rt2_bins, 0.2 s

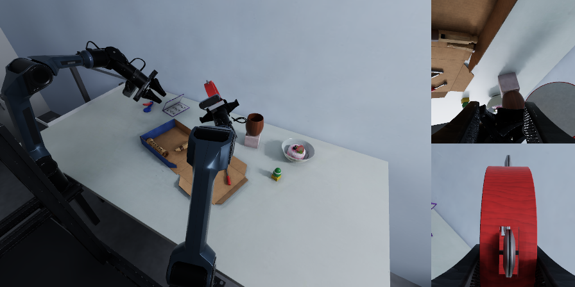R 560 -23 180, 77 64 -1, 58 -69 43, 34. L 443 174 202, 33 -61 -72, 94 22 24, 35. Camera -109 -429 657, 63 39 -67, 52 -85 0

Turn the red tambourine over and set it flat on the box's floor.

0 126 135 126 113 113 135 198 128 128 128 128 128 128 164
